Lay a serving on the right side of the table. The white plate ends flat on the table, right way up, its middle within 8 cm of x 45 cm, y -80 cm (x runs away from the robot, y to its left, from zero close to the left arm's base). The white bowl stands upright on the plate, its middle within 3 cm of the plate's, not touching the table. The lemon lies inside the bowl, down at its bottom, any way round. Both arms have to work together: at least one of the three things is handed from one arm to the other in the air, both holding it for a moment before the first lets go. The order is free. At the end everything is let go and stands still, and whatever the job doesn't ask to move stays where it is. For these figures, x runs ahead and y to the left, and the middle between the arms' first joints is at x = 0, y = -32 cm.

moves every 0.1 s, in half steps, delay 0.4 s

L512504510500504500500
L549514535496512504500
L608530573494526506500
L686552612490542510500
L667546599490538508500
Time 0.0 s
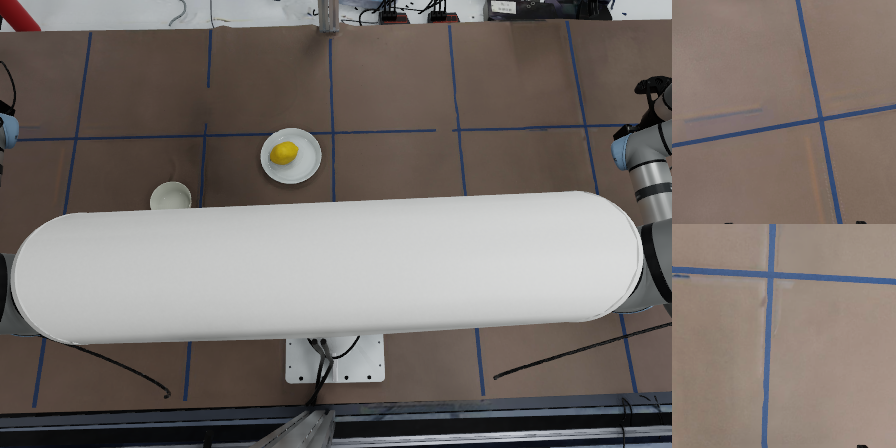C573 R696820404505600495600495507088 L280793415491599510598510485088

L736570617488550510500
L687556586492540506500
L765582594490552506500
L712564568492542504500
L802592569490556504500
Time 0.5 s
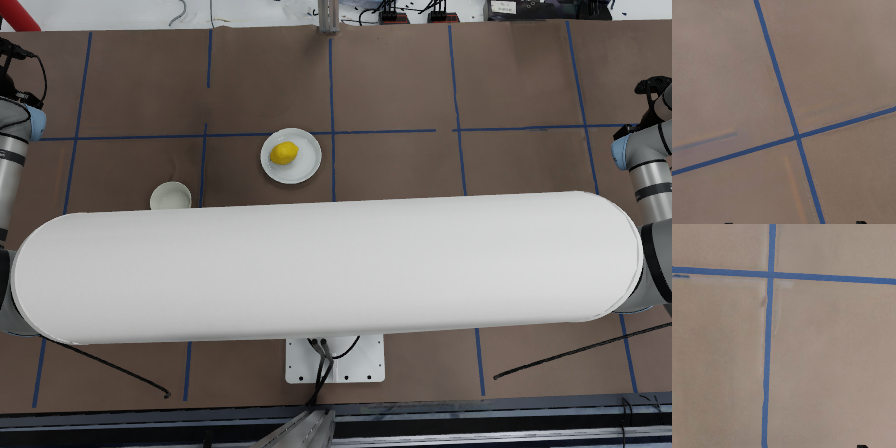C573 R696820404505600495600495507088 L297798425489599508595513471088

L742574547492544502500
L835600534490558502500
L765580520492546500500
L700560510494534500500
L776578486494544496500
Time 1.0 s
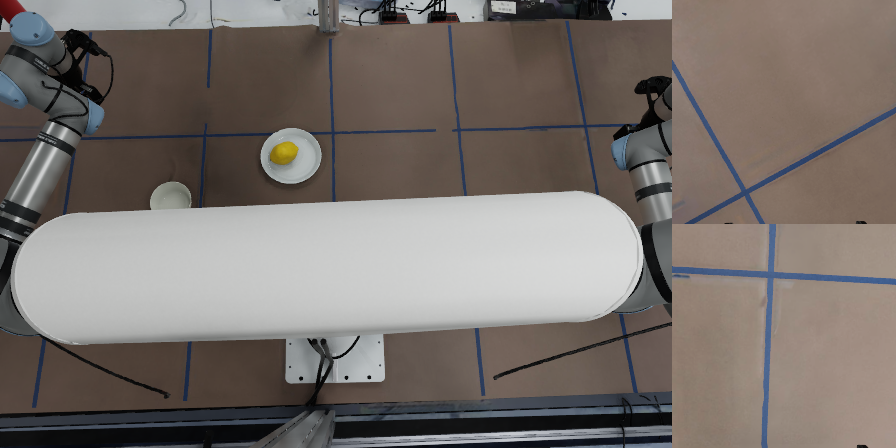C573 R696820404505600495600495507088 L332809438488599506585514449088

L716562483494534496500
L821586452492550494500
L757568456494540494500
L695550462496530496500
L752560432494538492500
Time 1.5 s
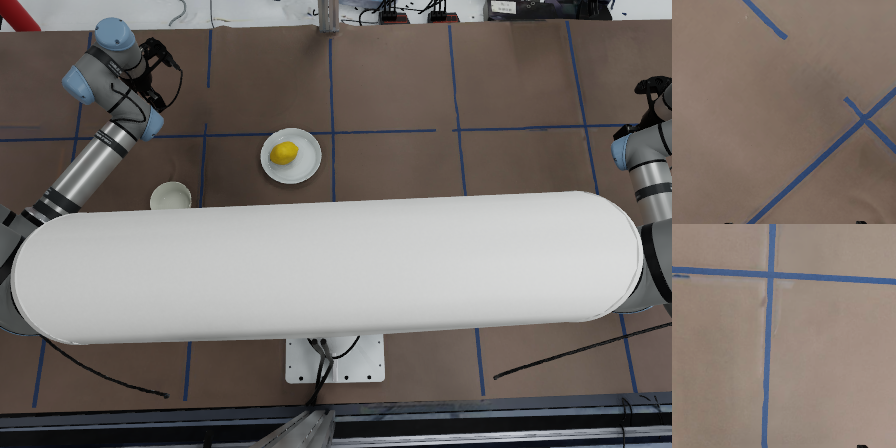C573 R696820404505600495600495507088 L370820441488599505570511430088

L694546444496530494500
L767556406494540490500
L710542422496532492500
L743546396494536490500
L682532418496526492500
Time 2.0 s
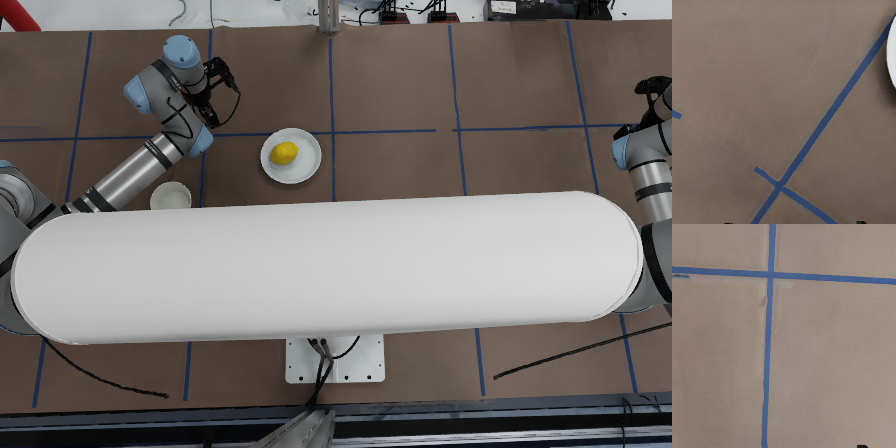C573 R696820404505600495600495507088 L407830435492600503555507417088

L685530408494526490500
L652522421496522492500
L612516441496516494500
L573510460498510496500
L541504477498506498500
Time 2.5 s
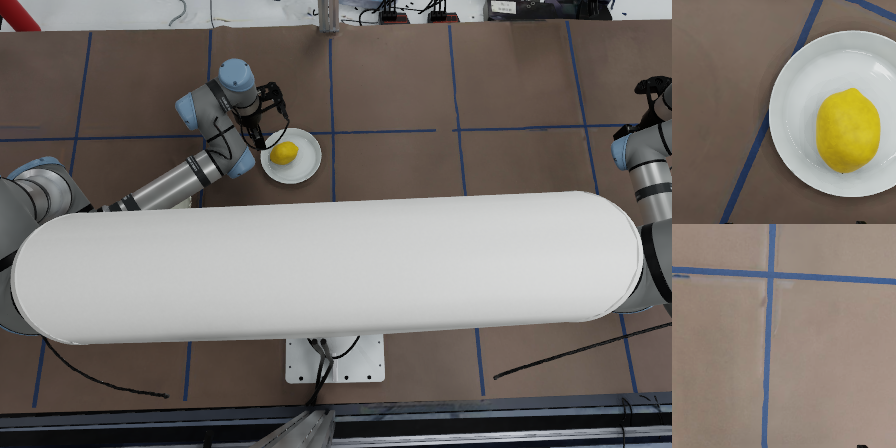C573 R696820404505600495600495507088 L441837422497600502540503409088

L522502489
L512500494
L506500498
L504500498
hold
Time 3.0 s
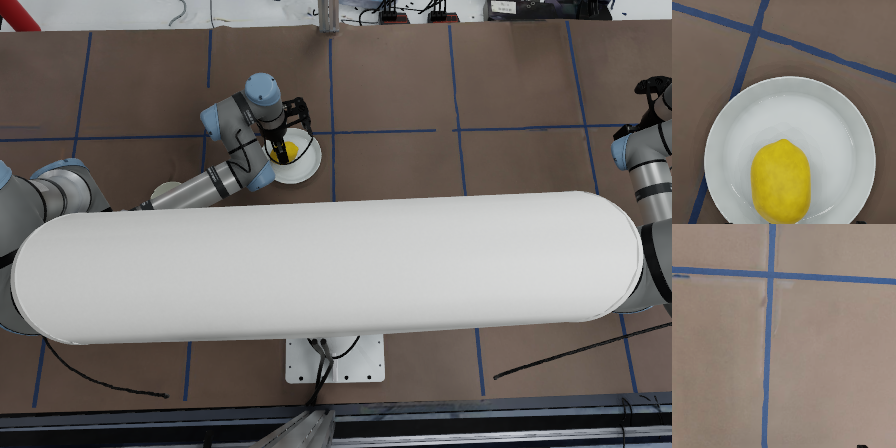C573 R696820404505600495600495507088 L456839414500600500533500406088

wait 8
L500504504500498500500
L500508506500496500500
L502516512500492500500
L504524516502488498500
L507530518502488500500
L509534520502488500500
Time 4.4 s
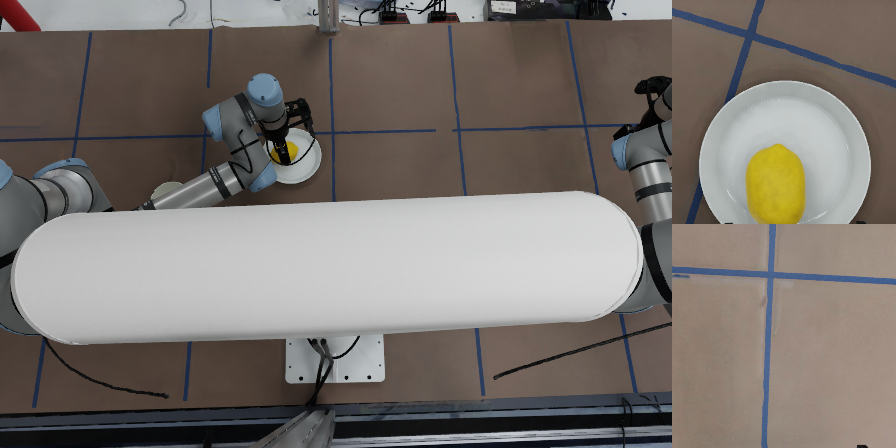C573 R696820404505600495600495507088 L457840414500600499533500406088

L508538516500490500500
L510540514500492500500
L510542512
L510542508
L510542508
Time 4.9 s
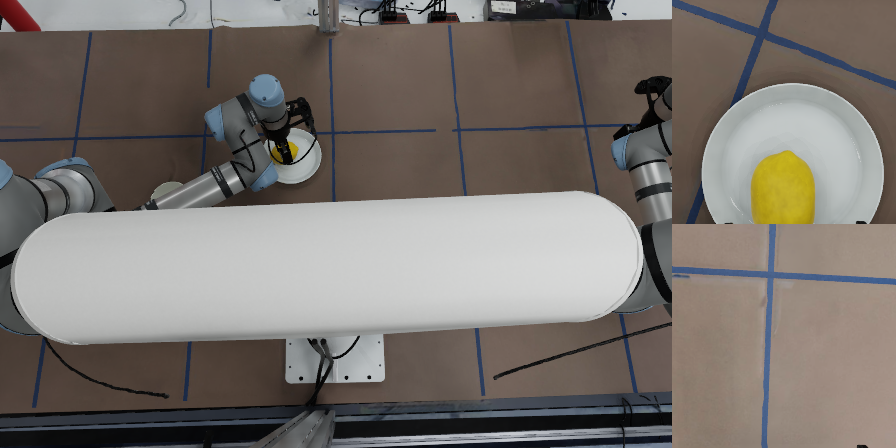C573 R696820404505600495600495507088 L458843416500600500538500407088

L510542506
L508540504
L506538504
L504526502500500500460
L502514502500500500460
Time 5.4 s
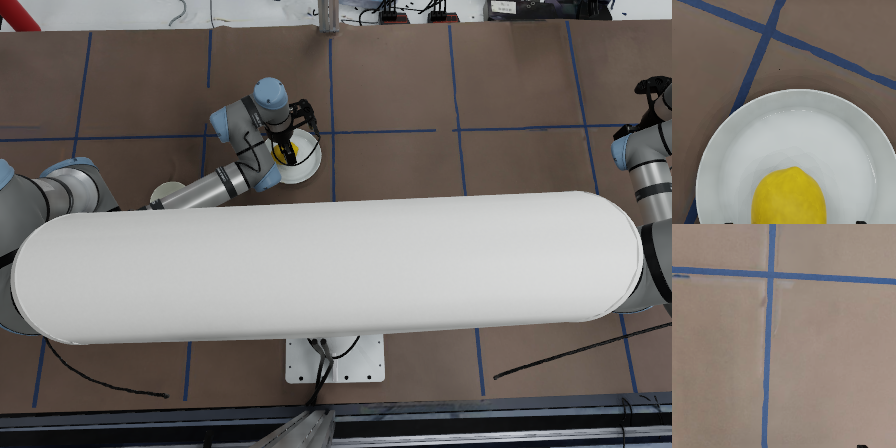C573 R696820404505600495600495507088 L459849417500600500540500408088

L500504500500500500460
hold
L500498500500500500460
L500498500500500500460
L500492500500500500460
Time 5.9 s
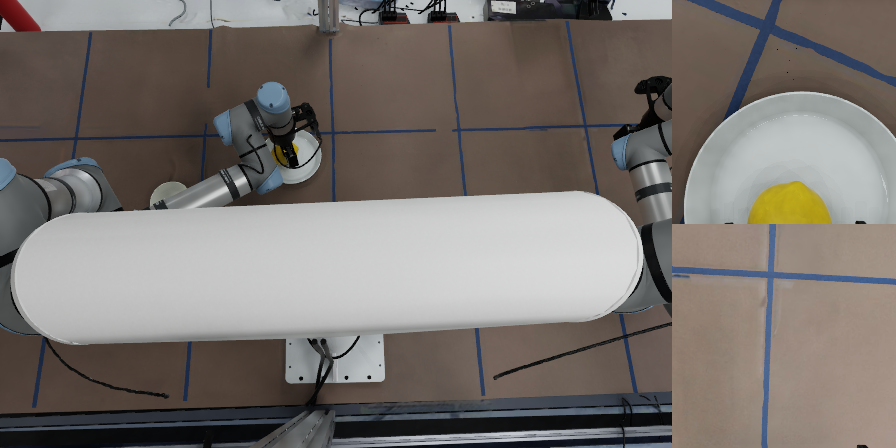C573 R696820404505600495600495507088 L460854417500600499540500408079

L500486500502500500460
L500474500502500498460
L500464502
L498468502
L494464504
